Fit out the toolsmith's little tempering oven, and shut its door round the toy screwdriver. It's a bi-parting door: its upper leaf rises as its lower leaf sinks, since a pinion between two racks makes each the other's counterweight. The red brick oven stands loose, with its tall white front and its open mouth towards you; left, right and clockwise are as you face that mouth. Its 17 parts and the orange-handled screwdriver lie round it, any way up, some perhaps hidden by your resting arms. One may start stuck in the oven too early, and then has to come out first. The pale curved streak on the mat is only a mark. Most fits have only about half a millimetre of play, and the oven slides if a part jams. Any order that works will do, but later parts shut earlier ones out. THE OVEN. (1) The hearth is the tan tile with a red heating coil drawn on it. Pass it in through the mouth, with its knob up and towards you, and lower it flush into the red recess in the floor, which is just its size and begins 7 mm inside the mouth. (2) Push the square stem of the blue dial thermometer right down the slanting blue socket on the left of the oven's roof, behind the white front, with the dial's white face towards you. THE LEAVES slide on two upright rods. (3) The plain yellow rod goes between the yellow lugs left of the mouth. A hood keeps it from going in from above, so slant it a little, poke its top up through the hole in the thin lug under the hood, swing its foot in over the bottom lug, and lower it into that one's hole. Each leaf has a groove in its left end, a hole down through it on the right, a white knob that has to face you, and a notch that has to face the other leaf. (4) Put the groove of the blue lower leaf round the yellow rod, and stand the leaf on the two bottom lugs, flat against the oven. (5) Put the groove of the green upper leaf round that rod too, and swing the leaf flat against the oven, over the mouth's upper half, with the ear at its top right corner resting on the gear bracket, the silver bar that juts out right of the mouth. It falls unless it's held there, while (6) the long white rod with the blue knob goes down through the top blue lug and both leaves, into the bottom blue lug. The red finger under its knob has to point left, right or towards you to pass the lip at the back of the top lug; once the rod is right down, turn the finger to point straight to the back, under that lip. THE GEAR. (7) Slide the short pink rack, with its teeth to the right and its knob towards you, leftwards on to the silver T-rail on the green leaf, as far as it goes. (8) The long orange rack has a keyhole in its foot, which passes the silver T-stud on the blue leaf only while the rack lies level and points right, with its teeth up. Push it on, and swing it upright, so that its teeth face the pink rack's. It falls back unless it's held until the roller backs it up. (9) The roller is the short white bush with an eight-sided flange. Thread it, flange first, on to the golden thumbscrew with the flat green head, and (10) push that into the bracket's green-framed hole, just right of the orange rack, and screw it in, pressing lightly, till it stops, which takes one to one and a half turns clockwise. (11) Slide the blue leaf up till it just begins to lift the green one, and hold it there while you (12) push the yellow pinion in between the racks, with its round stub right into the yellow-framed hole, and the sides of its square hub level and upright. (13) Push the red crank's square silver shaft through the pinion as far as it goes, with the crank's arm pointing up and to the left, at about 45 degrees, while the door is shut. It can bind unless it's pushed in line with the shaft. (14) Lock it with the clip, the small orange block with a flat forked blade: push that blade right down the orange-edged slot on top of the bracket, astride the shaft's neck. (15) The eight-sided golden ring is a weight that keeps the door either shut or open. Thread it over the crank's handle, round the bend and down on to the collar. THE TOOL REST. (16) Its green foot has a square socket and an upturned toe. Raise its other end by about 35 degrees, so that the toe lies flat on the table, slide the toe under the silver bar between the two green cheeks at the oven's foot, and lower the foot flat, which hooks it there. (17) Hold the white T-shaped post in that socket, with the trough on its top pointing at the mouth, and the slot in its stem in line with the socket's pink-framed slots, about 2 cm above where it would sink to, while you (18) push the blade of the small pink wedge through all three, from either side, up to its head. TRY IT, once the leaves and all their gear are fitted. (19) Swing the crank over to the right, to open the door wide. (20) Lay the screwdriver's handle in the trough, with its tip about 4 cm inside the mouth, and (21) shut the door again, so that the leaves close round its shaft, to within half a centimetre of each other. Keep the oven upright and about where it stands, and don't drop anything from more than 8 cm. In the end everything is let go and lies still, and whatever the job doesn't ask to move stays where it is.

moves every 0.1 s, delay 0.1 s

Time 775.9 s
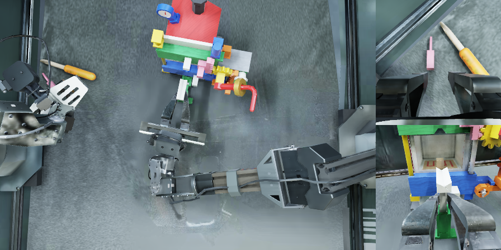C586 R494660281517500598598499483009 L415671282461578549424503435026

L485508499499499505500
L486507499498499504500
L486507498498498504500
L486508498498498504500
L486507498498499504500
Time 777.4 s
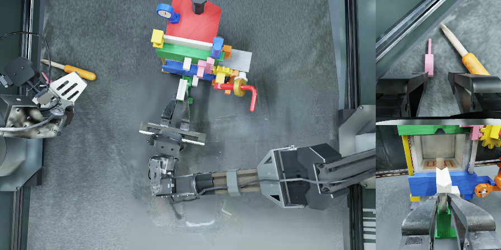C586 R494660281517500598598499483009 L412676286461578549424503435026

L487505496498498504500
L487504495498498504500
L488504495498499505500
L488504494498499505500
L488503495499499504500
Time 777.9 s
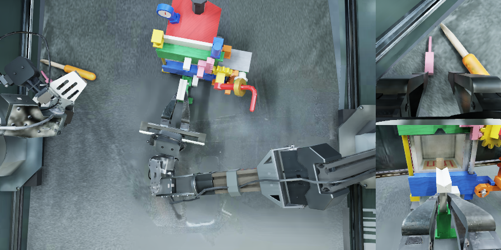C586 R494660281517500598598499483009 L412676286461578549424503435026

L489503495499499504500
L488503495499499504500
L487503495498498504500
L488503495498498504500
L489503494498499504500
L489503494498499504500
L489503494498499504500
L488503494498499504500
L489503494498499504500
L488503494498499504500
L489503495499499504500
L488503494498499504500
L488503495498499504500
L488503494498498504500
L488503494499499504500
L488503494498499504500
L489502495498499504500
L489502495499498504500
L489503494499499504500
L489503494498499504500
L488504494498499504500
L486505494498498504500
L487505493498499504500
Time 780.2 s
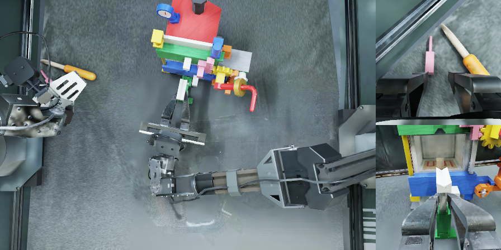C586 R494660281517500598598499483009 L411677286461578549424503435026

L487505493498499504500
L487505493499499504500
L486505493499499505500
L487505493499499505500
L487505493498499504500
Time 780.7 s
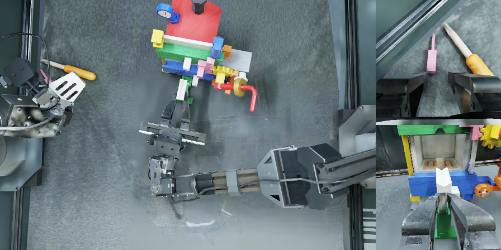C586 R494660281517500598598499483009 L411677285461578549424503435026

L487505493498499504500
L487505493498499504500
L487505493499499504500
L487504493499499504500
L488504493499499504500
